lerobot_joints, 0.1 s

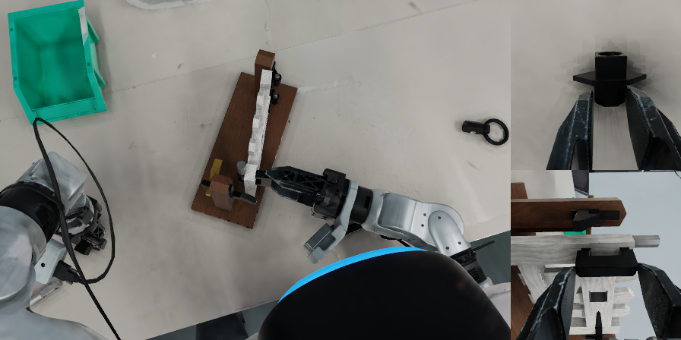R joints 5 -17 0 -16 -72 -52 1, 231 -21 105, 57 82 0, 0 0 100, 45. L joints -101 59 -126 12 100 -53 26, 254 257 13, -11 11 -99, 70 72 1, 20. Camera 91 48 675, 27 -8 -96, -30 -95 0
{"right_j1.pos": 5.0, "right_j2.pos": -16.8, "right_j3.pos": 0.2, "right_j4.pos": -16.4, "right_j5.pos": -72.3, "right_j6.pos": -51.9, "right_j7.pos": 1.2, "right_grip.pos": 55, "left_j1.pos": -100.7, "left_j2.pos": 59.2, "left_j3.pos": -125.9, "left_j4.pos": 11.8, "left_j5.pos": 99.8, "left_j6.pos": -53.4, "left_j7.pos": 26.3, "left_grip.pos": 24}

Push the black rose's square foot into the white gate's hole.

{"right_j1.pos": 5.0, "right_j2.pos": -16.8, "right_j3.pos": 0.2, "right_j4.pos": -16.4, "right_j5.pos": -72.3, "right_j6.pos": -51.9, "right_j7.pos": 1.2, "right_grip.pos": 0, "left_j1.pos": -101.3, "left_j2.pos": 59.3, "left_j3.pos": -126.4, "left_j4.pos": 11.5, "left_j5.pos": 99.6, "left_j6.pos": -53.8, "left_j7.pos": 26.4, "left_grip.pos": 0}
